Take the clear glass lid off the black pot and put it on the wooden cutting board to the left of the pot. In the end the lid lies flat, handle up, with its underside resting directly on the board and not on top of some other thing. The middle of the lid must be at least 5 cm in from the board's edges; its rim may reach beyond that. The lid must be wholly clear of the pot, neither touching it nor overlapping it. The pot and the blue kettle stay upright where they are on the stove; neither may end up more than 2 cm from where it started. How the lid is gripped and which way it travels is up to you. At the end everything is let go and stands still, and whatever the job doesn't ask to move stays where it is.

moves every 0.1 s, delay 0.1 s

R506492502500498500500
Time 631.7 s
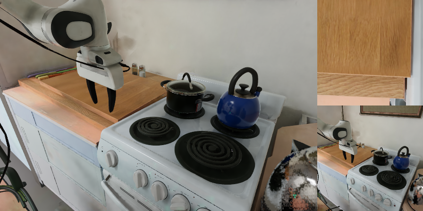C530 R452585399501600503581501441085e390469310

R512483504500497499500
R522472506500495499500
R527468507500493499500
R532468509500491499500
R534470510499491499500
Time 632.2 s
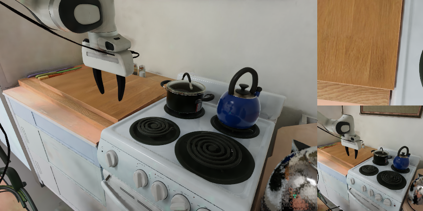C530 R459575402502600504585500447085e391469310

R531476510499492499500
R529480509500493499500
R527483508500493499500
R528483508500492499500
R529483509499492499500
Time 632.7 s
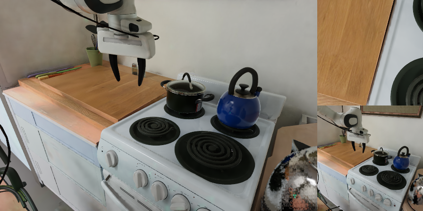C530 R477562407504600505592498461085e398469316

R529484509500493499500
R529486509500493499500
R530486509500492499500
R530487509499492499500
R531488510500492499500
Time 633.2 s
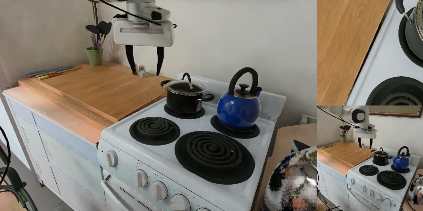C530 R492554411506600506597496475085e406471322

R531488509500493499500
R531488509500493499500
R530489510500493499500
R531491510500493499500
R531492509500493499500
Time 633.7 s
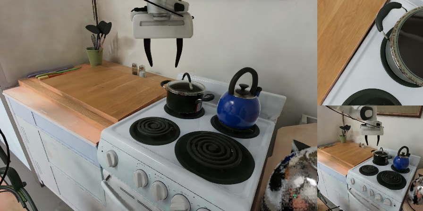C530 R508549416508599507599493488085e416474329

R530492509499494500500
R517494506499497500500
R512496505500498500500
R511496504500497499500
R514496504
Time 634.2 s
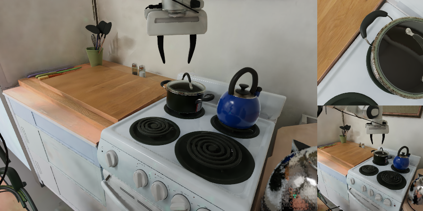C530 R519546420508599508600492496085e424479335

R513498503500498500500
R511498503
R510497503500498500500
R507498502
R506499502
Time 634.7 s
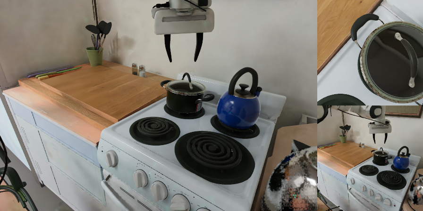C530 R524545422509599508600491499085e428482337

R506498502500499500500
R507498502
R508499502500498500500
R507498502
R507498502
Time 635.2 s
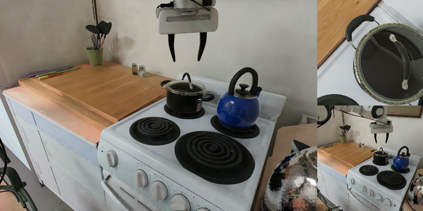C530 R528545423509599508600491501085e430484339

R504499501
hold
hold
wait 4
R501505508500497500500
R502510515499495500500
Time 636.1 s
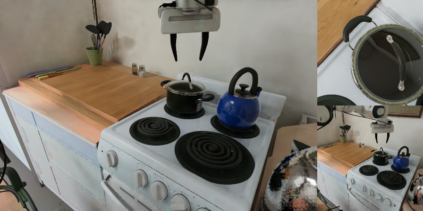C530 R529545423509599509600491502085e432486340

R505518523499493500500
R506520524499492499500
R506521523499491499500
R505521522499490499500
R505522519499491499494
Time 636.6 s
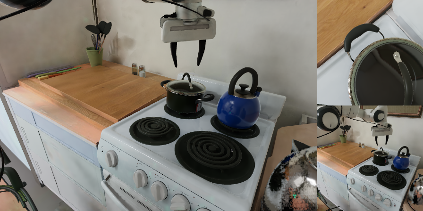C530 R530554434508599508598491517085e437492347

R506522516499493499494
R504516510499495499490
R503511507500497499493
R502508505500499499490
R502510504500500500493
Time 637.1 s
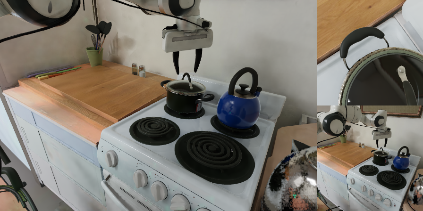C530 R532563440508599508596491527072e441498351

R502512504500500500489
R503511504500500499492
R502509503500500499489
R501510503500500499493
R502511503500501500490
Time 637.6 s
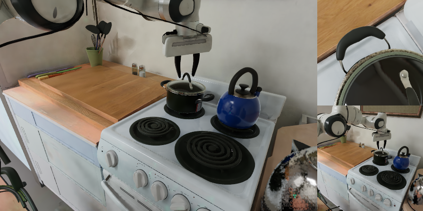C530 R532568441507599507596491528056e441500352

R502512502500501500493
R502507502500500500460
R501502501501500499460
R500499500501500499468
R499500499500500500487
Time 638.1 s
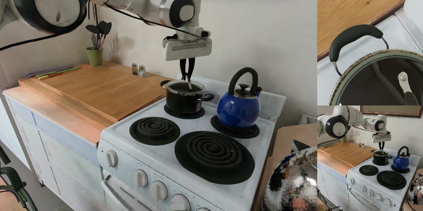C530 R533572442508599508596490527013e442501353

R499500500500500500489
R500500500500500500489
R500500500500500500489
R500493500
R500487500
R499478500
R498475500
